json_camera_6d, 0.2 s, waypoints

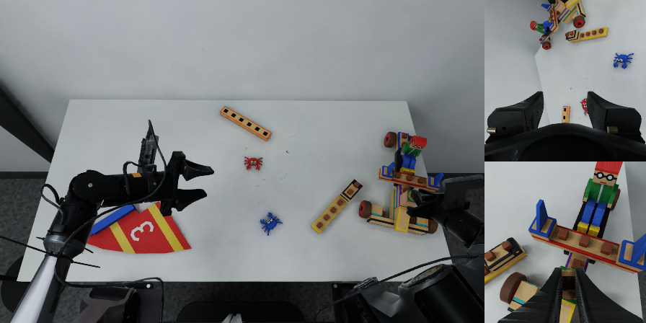R 458 85 786, -10 -34 93, 99 -11 7, 12. L -83 43 643, 80 -4 60, -29 85 45, 53. Camera 884, 1 -42 -91
{"right": {"position": [0.458, 0.085, 0.786], "rotation": [-0.084, -0.933, -0.349, 0.991, -0.115, 0.069], "gripper": 0.012}, "left": {"position": [-0.083, 0.043, 0.643], "rotation": [0.521, 0.533, -0.666, -0.294, 0.845, 0.446], "gripper": 0.053}}

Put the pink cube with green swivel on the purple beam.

{"right": {"position": [0.457, 0.085, 0.786], "rotation": [-0.089, -0.934, -0.346, 0.990, -0.121, 0.070], "gripper": 0.024}, "left": {"position": [-0.083, 0.043, 0.644], "rotation": [0.525, 0.534, -0.663, -0.293, 0.845, 0.448], "gripper": 0.052}}
